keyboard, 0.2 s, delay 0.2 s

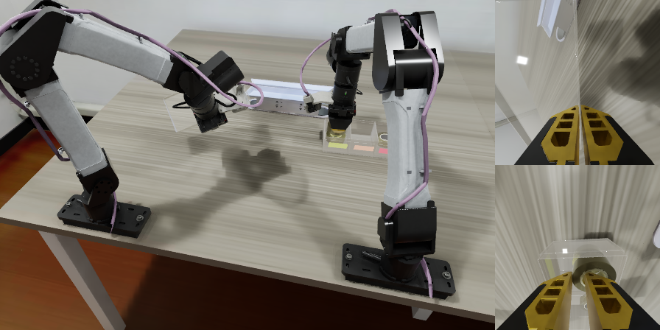R 242 551 774, 1 100 -1, 20 1 98, 16. L -96 488 738, 6 73 68, 37 61 -70, 1. Camera 608, -1 66 75, 100 1 0

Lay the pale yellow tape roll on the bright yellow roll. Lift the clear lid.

R> d1 x15 L> x1
